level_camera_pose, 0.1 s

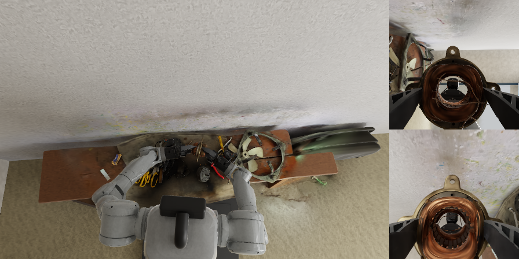R 59 1243 291, -80 -4 60, -4 100 0, 74. L 10 1240 301, 98 4 19, 5 -100 -1, 73. Camera 1494, 1 95 32, 100 -1 0
R515811323420496560496600500074 L503810325598504519505400499073

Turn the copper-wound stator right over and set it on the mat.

R515811323420496560496600500033 L503810325598504519505400499031
